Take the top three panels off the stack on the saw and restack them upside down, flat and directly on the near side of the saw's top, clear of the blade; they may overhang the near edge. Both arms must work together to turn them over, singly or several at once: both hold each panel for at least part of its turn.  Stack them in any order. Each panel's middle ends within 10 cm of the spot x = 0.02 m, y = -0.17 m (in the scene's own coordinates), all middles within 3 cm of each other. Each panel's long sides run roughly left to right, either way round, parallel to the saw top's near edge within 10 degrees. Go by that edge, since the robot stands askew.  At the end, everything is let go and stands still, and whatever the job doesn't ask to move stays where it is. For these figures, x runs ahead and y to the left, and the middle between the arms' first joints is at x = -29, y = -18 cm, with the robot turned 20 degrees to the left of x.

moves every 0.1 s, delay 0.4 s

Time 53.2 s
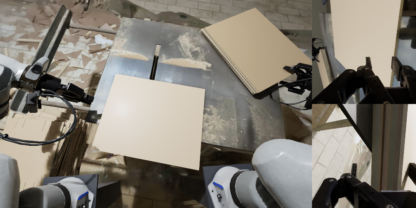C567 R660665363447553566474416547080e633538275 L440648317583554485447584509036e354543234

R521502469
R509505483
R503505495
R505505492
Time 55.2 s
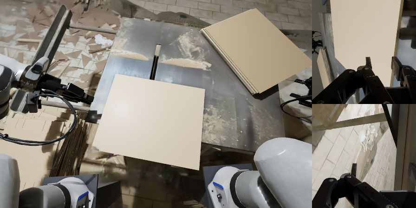C567 R672669347448554566473416548080e638540270 L440648317583554485447584509036e354543234

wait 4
R497489500500502500500
R494479500500503500500
R487479508500504499500
R484488515500503500500
R483497517500502500500
R489496513500502500500
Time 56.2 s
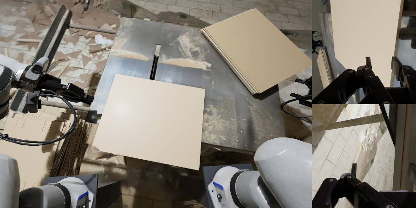C567 R671665347449554567474416548080e636538270 L440648317583554485447584509036e354543234

R493494508
R495496505
R496500506
R496500507500502500500
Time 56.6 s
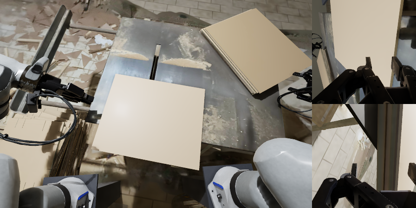C567 R665661353451554568476416549080e632533270 L440648317583554485447584509036e354543234

R496500507
R495500507
R497499506
R497500506
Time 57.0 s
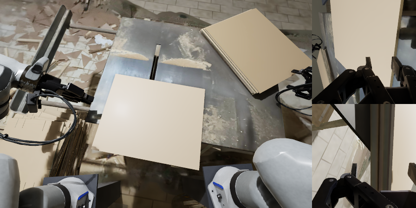C567 R663660355451554568477416549080e630532270 L440648317583554485447584509036e354543234

R498500504
R499500502
hold
hold
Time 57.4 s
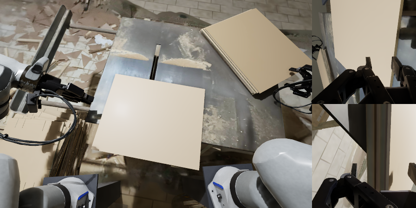C567 R661660357452554569477416550080e629532271 L440648317583554485447584509036e354543234

hold
R499506503
R497513505
R498516505
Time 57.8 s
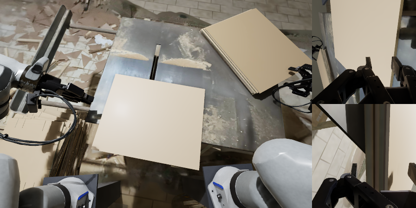C567 R661660358452554569477416550080e629532271 L440648317583554485447584509036e354543234

R500513504
R502508502
R501507501
R502507498
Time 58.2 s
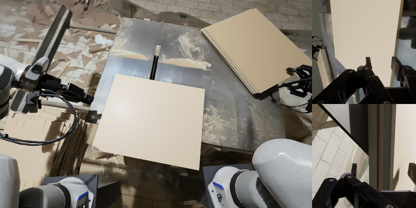C567 R659664359452555569477417550080e630533272 L440648317583554485447584509036e354543234

R504506495
R508505488
R513505482
R514504477
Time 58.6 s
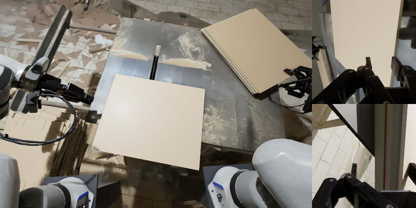C567 R660665359452554569477416549080e631535273 L440648317583554485447584509036e354543234

R512505479
R506504487
R505504489
R505505489
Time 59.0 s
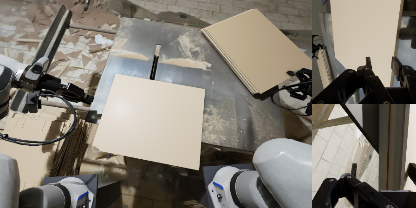C567 R664665354452554570477416549080e632535271 L440648317583554485447584509036e354543234

R506505487
R506504488
R506505488
R504506492
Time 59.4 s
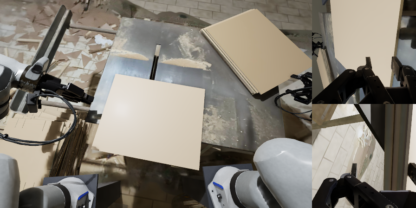C567 R666665350452554570477416549080e633535270 L440648317583554485447584509036e354543234

R502504496
R504503495
R503502496
R501502499
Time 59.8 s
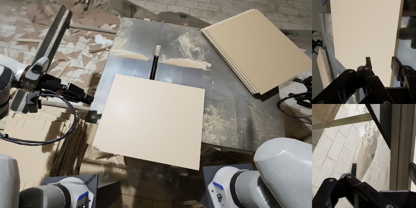C567 R668667346453554569477416550080e634535269 L440648317583554485447584509036e354543234

R499503501
R500504501
R500500500
R500500500
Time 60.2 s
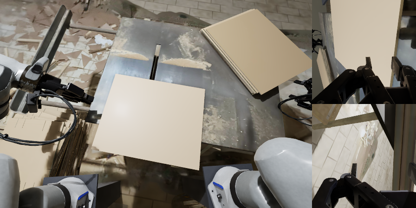C567 R669668345453554569477416550080e635536268 L440648317583554485447584509036e354543234

hold
hold
hold
hold
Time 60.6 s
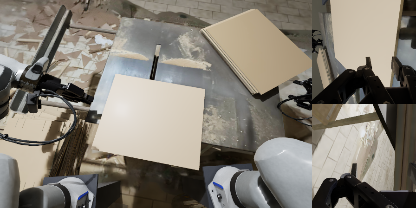C567 R669668345452554569477416550080e635536269 L440648317583554485447584509036e354543234

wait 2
R499492503
R498484507
R493482513
R489488515
R490495514
R494496511
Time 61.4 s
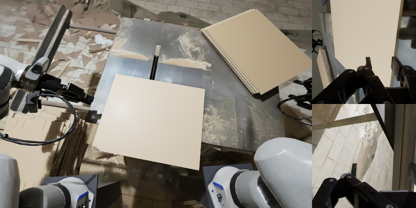C567 R669665346452554569477416549080e634535269 L440648317583554485447584509036e354543234

R496495508
R497497506
R497498506
R496499506
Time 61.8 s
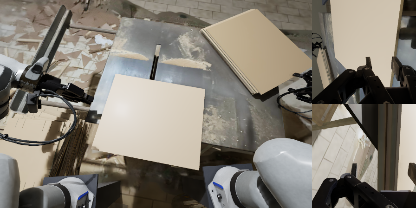C567 R665661352451554569477416549080e631532270 L440648317583554485447584509036e354543234

R496499506
R496500506
R496499506
R498499504
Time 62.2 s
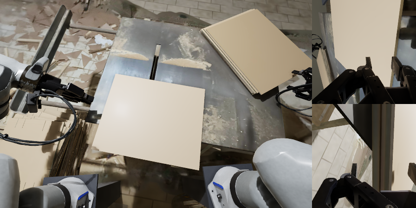C567 R663661354451554569477416549080e630532270 L440648317583554485447584509036e354543234

hold
hold
hold
R498506503
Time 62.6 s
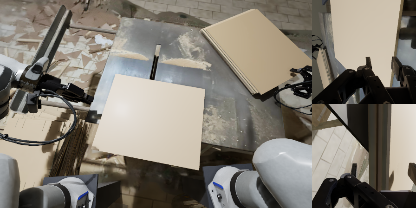C567 R662660356452554569477416550080e630532271 L440648317583554485447584509036e354543234

R497513505
R497516505
R500513503
R502507501
R502507500
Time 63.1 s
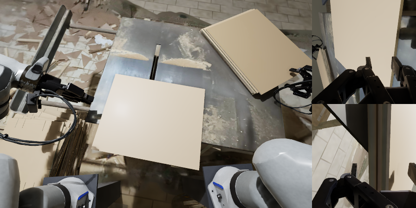C567 R661663357452554569477416550080e630533271 L440648317583554485447584509036e354543234

R503507498
R504506496
R508506490
R512505484
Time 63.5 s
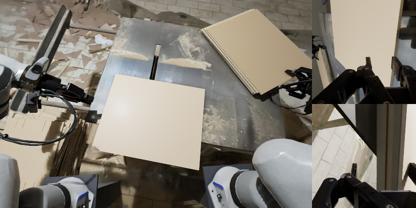C567 R661665357452554569477416549080e631535273 L440648317583554485447584509036e354543234

R513505479
R511504481
R506505488
R504506490
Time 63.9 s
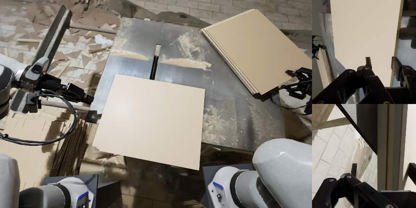C567 R663665354452553570477416549080e632535272 L440648317583554485447584509036e354543234

R505506490
R506505488
R506503488
R504505491
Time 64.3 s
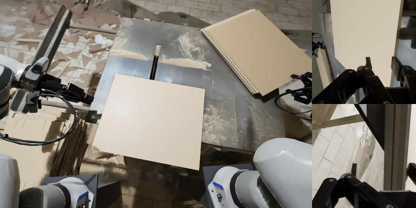C567 R665665351452553570477416549080e633535270 L440648317583554485447584509036e354543234

R503503492
R504503492
R504503491
R502503494
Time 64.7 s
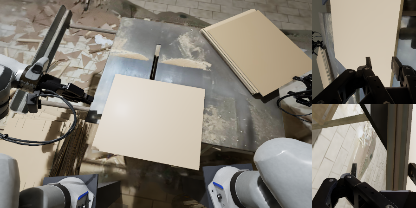C567 R667665348452554570477416549080e634535269 L440648317583554485447584509036e354543234

R500505497
R499504500
R500505500
R500500500
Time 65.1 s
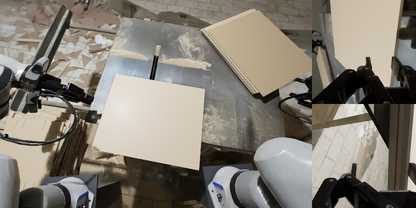C567 R669666345452554569477416550080e634535268 L440648317583554485447584509036e354543234

R500500500
hold
hold
hold
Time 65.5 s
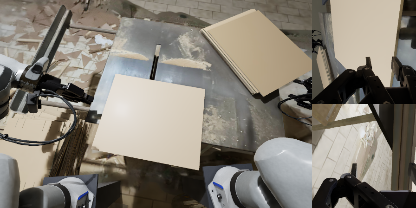C567 R668667345452554569477416550080e635536268 L440648317583554485447584509036e354543234

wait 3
R500500501503501501500
R499499501506501503500
R497495503511502505500
R496491505515503506500
R494488508516503506500
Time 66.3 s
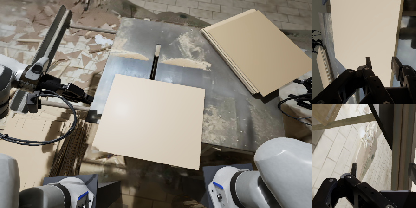C567 R668667345452552570478415548080e636537267 L440648317583554485447584509036e354543234

R492488508515503506500
R492487510514503506486
R492486510515503506486
R493488508515503506474
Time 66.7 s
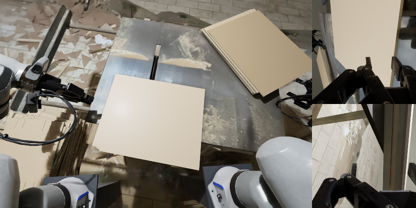C567 R666664347451535580486406532080e639540265 L440648317583554485447584509036e354543234

R495490506515503506484
R497494504511502504470
R499497502508501503479
R501497502503500501460
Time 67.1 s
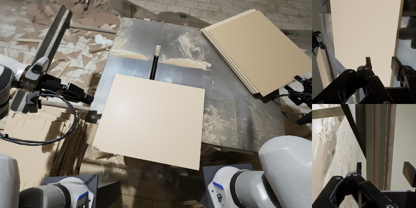C567 R662658351453513587496401512065e644545262 L440648317583554485447584509036e354543233

R501498501501500501461
R500499501500500500464
R500499500500500500472
R500499500500500500481
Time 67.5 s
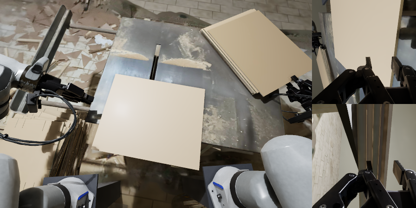C567 R661657352454500589500400500035e647550260 L440648317583554485447584509036e354543233

R500500500500500500491
R500501500500500500493
R500501500500500500493
R500501500500500500493
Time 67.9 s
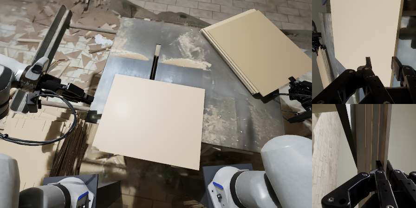C567 R662656352454500589500400500006e648550259 L440648317583554485447584509036e354543233

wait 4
R501501497
R503501494
R507500486
R510501481
R508501484
R505501489
R504501491
R505501489
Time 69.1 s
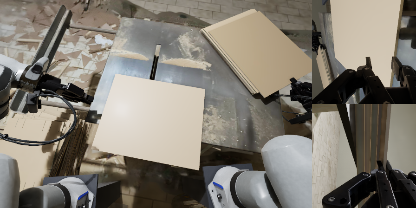C567 R664656348454499589500400499006e648550258 L440648317583554485447584509036e354543233

R505501489
R504501492
R503501493
R502501495499500500532
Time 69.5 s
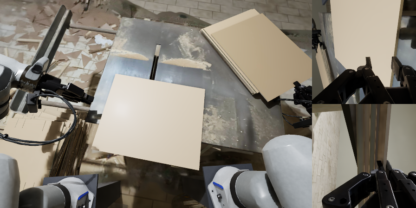C567 R666656345454499589500400499006e649550256 L440648317583554485447584509036e354543233

R501501496499500500532
R500500497499500500530
R499497500500499501520
R499497500500499500511
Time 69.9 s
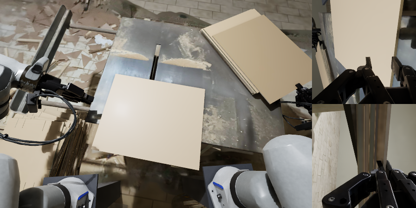C567 R667657342455500589500400500012e649551255 L440648317583554485447584509036e354543233

R500497500
R500498500
R499498500
R499498500
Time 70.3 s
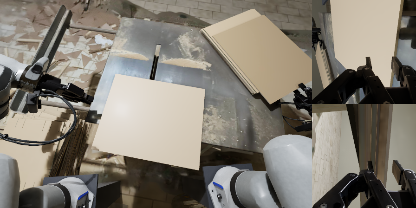C567 R667657342454500589500400500037e649551255 L440648317583554485447584509036e354543233

R499498500
R499498499
R499498499
R500498500
R499499502500499501510
R497501504500498501510
R498501503500498500508
hold
R501498499
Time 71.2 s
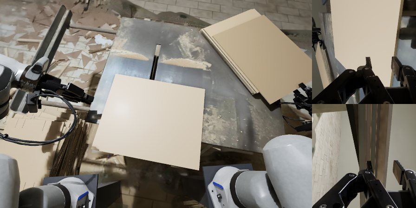C567 R667657342454500589500400500040e649551255 L440648317583554485447584509036e354543233

R500498499
R499498500
hold
hold
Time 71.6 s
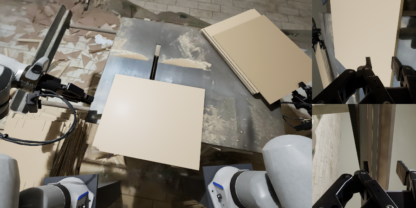C567 R666658343453500588500400500048e649551256 L440648317583554485447584509036e354543233

hold
hold
R497499506500500500490 L500500500500500500534
R495500512500501500490 L500500500500500500534
